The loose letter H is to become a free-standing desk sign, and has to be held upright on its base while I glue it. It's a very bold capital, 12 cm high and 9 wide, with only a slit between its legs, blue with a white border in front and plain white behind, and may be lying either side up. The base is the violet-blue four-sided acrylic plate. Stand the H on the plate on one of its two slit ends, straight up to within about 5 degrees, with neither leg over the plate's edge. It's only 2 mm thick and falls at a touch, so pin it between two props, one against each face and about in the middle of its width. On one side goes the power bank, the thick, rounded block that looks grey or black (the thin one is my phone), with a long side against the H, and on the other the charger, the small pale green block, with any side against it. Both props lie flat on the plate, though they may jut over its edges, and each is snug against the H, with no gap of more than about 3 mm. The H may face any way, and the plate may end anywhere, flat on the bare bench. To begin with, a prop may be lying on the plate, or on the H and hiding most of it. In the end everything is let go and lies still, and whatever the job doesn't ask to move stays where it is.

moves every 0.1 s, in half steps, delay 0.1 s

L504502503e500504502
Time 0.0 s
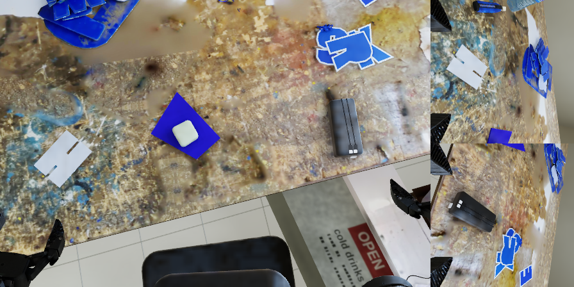C576 R603724296457559568585501552105e589700181 L409722271505558582599505490106e438683142

L511510511501502496500e497514510
L523518525501506490500e495532522
L537528539504510486500e491546535
L553532553504512484500e490556545
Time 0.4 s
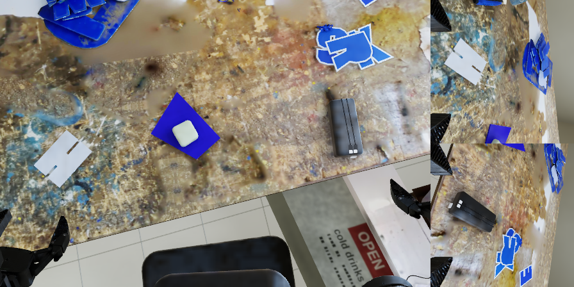C576 R603724296457559568585501552105e589700181 L412725274509557582599501488106e437687146

L572538566502518482500e486566559
L589538576503524480500e484572575
L604536584503528480500e485572585
L619532588500532482500e483568597
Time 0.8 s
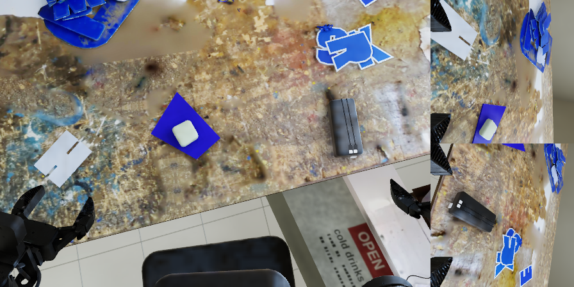C576 R603724296457559568585501552105e589700181 L426733287527554580596489474106e434700158

L632526588500536486500e482564607
L638520585499540492500e481554614
L641518577496542497500e478546622
L638514567496544501500e477534626
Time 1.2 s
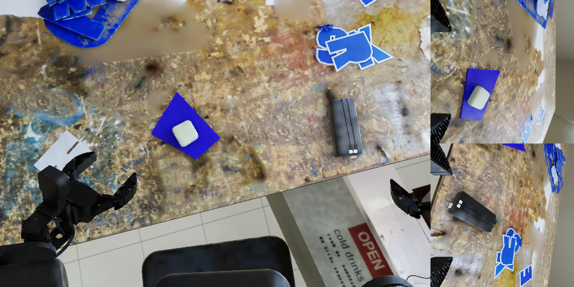C576 R603724296457559568585501552105e589700181 L452739303550553569585481452106e431711179

L628512555495544507500e479522624
L609516547494542515500e480510622
L592516538495540522500e478500618
L570520532495536526500e479490610
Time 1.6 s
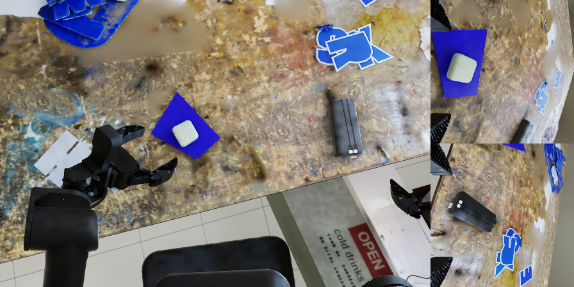C576 R603724296457559568585501552105e589700181 L475743313564560549569484429106e427715203

L551520525494530527500e481484600
L531520522496526530500e482480588
L515518520496522528500e484476577
L502516518497516526500e485476565
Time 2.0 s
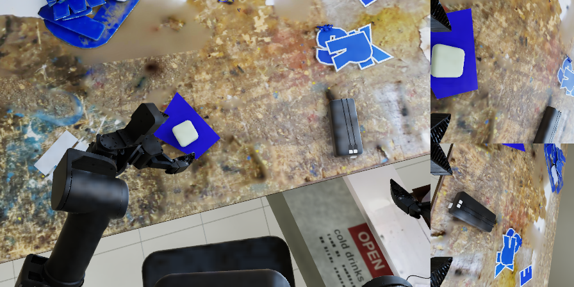C576 R603724296457559568585501552105e589700181 L484747318559573533555493417106e423713222

L494514517499510522500e489478551
L492510513500508518500e491484535
L493506507499504510500e495490522
L497502504e499496510
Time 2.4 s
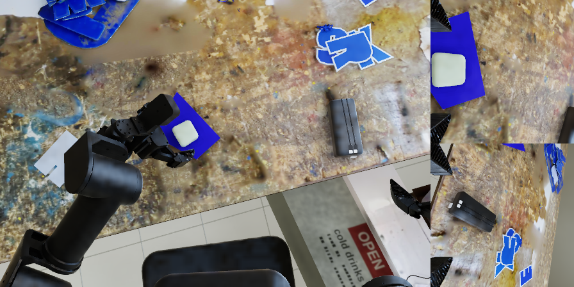C576 R603724296457559568585501552105e589700181 L483750321551581529550499413106e421709231

hold
hold
hold
hold
L503512504500500502468
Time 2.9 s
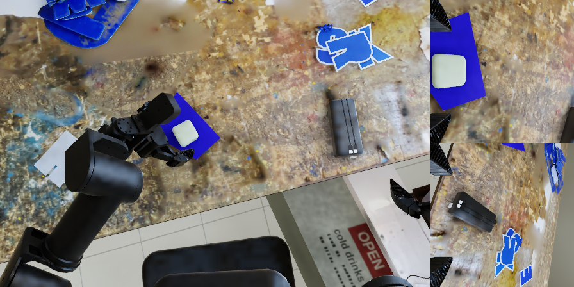C576 R603724296457559568585501552105e589700181 L483750321550582528550499413106e421709232

L509524509500498502468
L511532508500498500472
L508536503500500498485
L502524500500500500461
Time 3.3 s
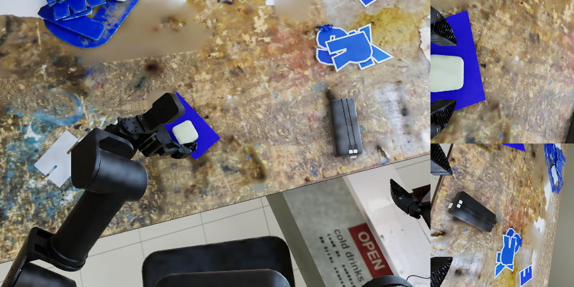C576 R603724296457559568585501552105e589700181 L484755322549582529550500414075e423709232

L500510498500500500464
L502500500500500500472
L502500500500500500490
L502500500500500500490
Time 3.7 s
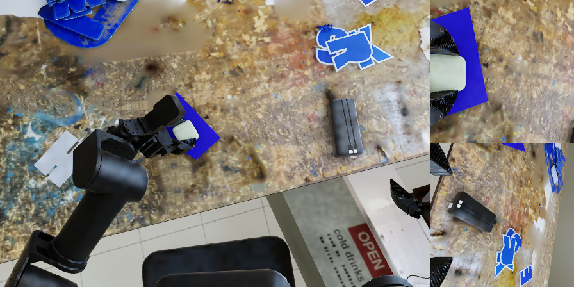C576 R603724296457559568585501552105e589700181 L484757322549582529550500414049e423710232

L502500498500500500490
L500452498
L500402500
L501418510
L501468508
hold
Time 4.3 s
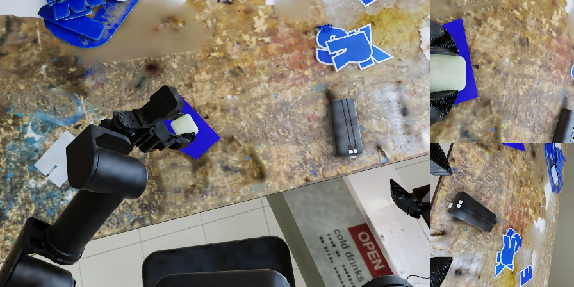C576 R603724296457559568585501552105e589700181 L484744323549582529550500414049e421707236

hold
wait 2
L507504505e503498506
L528514518498506500490e509492523
L554524535498512500490e518482549
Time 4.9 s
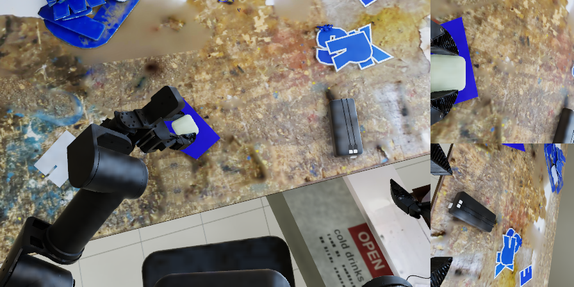C576 R603724296457559568585501552105e589700181 L485745323549582529550500414049e421707237

L570526550500514500490e522470565
L573526556500514500490e525462574
L567522561502512500490e526456574
L552516561502506502490e525454568
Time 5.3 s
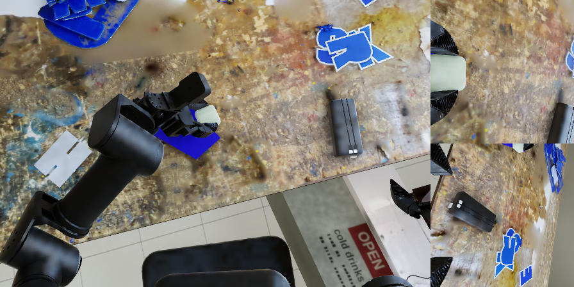C576 R603724296457559568585501552105e589700181 L498750330553582523542498409049e425702248

L533510553e521458553
L517502537e514472534
L506500517e504488513
L503500504
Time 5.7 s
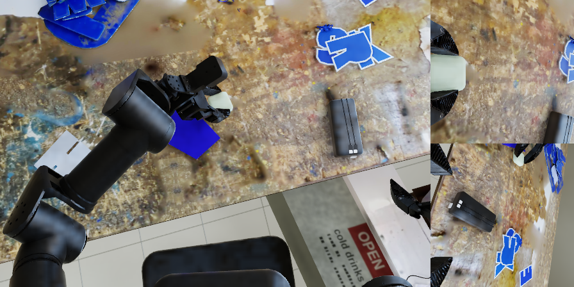C576 R603724296457559568585501552105e589700181 L506753340552582522540499408049e430694259

hold
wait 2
L502514502
L500532500
L496532497
